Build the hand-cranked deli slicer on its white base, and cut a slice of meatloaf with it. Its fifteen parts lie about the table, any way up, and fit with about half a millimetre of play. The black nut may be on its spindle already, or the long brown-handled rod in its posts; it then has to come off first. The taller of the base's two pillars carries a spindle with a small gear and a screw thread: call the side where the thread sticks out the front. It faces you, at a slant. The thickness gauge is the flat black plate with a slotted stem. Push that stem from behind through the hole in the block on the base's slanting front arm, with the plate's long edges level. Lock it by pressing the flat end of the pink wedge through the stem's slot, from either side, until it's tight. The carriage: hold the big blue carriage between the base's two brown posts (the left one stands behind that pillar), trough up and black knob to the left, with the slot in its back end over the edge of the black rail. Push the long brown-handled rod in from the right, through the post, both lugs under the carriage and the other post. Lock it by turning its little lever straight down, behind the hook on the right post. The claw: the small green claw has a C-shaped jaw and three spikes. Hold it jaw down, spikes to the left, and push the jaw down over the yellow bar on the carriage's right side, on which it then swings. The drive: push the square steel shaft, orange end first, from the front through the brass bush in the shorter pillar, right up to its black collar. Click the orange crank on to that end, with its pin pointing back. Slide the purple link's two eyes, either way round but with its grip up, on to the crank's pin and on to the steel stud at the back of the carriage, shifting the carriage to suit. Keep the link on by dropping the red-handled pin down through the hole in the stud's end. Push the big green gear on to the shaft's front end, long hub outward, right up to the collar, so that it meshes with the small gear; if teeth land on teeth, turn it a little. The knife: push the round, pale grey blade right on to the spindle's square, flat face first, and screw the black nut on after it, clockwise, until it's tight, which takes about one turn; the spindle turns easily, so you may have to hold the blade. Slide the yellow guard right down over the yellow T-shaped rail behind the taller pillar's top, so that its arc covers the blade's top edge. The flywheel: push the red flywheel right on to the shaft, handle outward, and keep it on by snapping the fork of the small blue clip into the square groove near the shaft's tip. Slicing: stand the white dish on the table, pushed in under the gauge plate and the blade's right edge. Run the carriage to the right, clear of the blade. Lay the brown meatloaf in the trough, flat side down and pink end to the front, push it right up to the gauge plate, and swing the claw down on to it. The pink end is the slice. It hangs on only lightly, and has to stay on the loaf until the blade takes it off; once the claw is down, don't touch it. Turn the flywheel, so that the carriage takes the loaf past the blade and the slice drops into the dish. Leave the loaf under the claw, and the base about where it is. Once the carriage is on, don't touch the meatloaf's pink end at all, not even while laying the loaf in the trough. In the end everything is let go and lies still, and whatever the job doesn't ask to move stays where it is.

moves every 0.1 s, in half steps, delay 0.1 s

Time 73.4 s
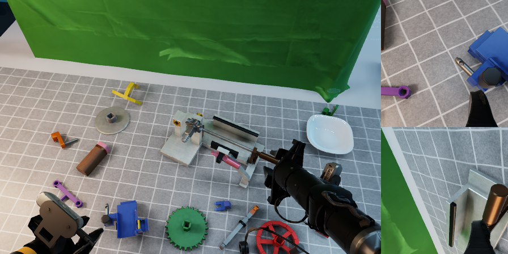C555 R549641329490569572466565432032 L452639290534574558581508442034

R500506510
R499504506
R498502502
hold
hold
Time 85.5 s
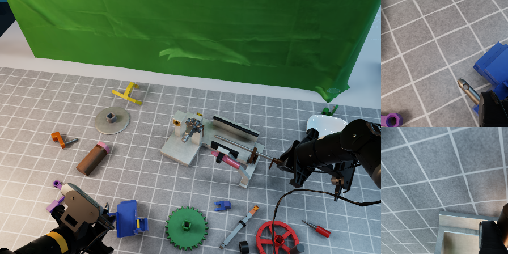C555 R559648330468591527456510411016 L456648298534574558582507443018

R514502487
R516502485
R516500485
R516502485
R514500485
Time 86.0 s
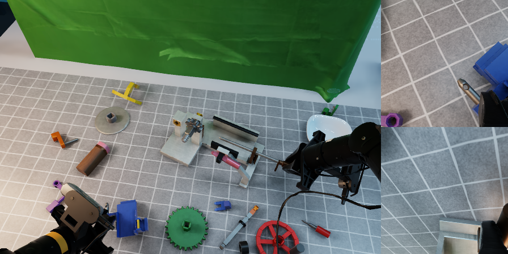C555 R562648329467591527456510411016 L456648298534574558582507443018

R516500485
R516500485
R514502487
R514502487
R514500485
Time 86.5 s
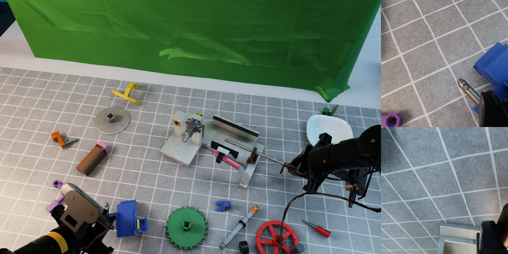C555 R565648327467591527456510411016 L456648298534574558582507443018

R516500485
R516500485
R516502485
R516502485
R516502485
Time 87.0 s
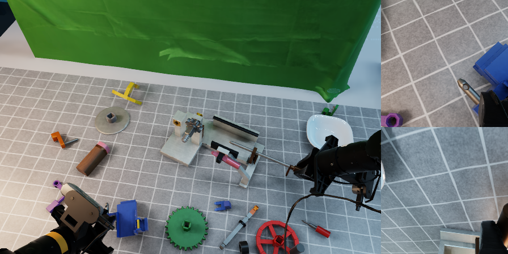C555 R568648326467591527455510411016 L456648298534574558582507443018

R514500487
R514500485
R514500485
R516502485
R514502485
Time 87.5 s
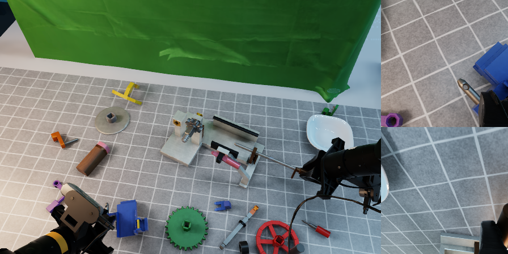C555 R571648324467591527455510411016 L456648298534574558582507443018

R514500485
R514500485
R516500485
R514500485
R514500485
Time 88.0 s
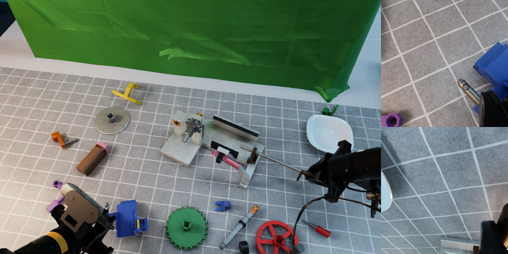C555 R575648322467591527455510411016 L456648298534574558582507443018

R514500485
R514500485
R514500487
R514500487
R514500485
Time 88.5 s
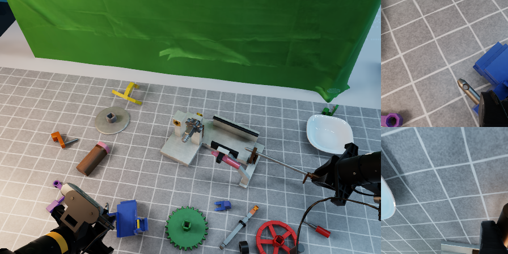C555 R577648321467591527455510411016 L456648298534574558582507443018

R514500485
R514500485
R508500488
R503500491
R499500494
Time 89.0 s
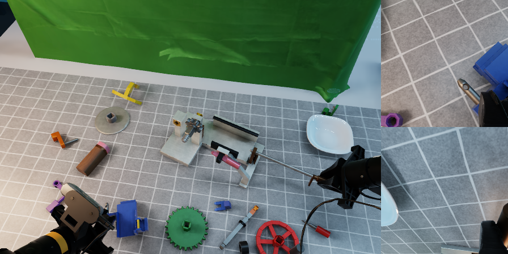C555 R580648319467591527455510411016 L456648298534574558582507443018

R499500494
R497500496
R497500496
R497500496
R497500496
R497500496
R497500496
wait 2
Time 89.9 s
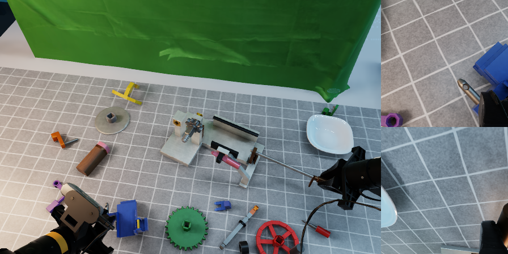C555 R580648319467590527454510412016 L456648298534574558582507443018

hold
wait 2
L503470504
L507440507
L529418529498502498490
L553396558503504493490
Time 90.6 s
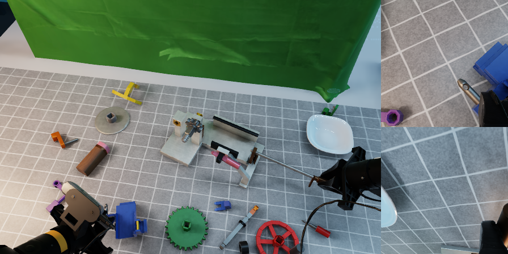C555 R580648319467590527454510412016 L457645298532578554580508441018

L575388580506506489490
L586394585506508487490
L591402580504508485490
L595406577502510486490
L598408574501512484490
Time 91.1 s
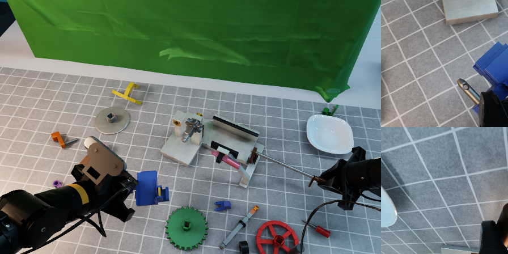C555 R580648319467590527454510412016 L472628314539576552577504437018

L600408574503512483490
L603408569503514483490
L607410567503516483490
L610412562505518481490
L614414557505520481490
